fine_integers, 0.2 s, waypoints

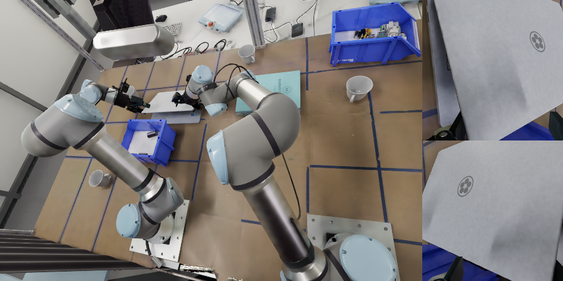R 562 320 103, 3 64 -77, 0 -77 -64, 88. L 567 550 103, 1 -64 -77, -3 -77 64, 87. Camera 4 -215 927, 39 37 -84, 15 -93 -34
56155,31954,10322,-24462,112,-384,8760,56712,54977,10285,24429,-309,302,8743

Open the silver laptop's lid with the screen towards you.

58393,31867,14911,-24430,-189,-1212,8760,58946,54884,14971,24413,-630,1122,8732
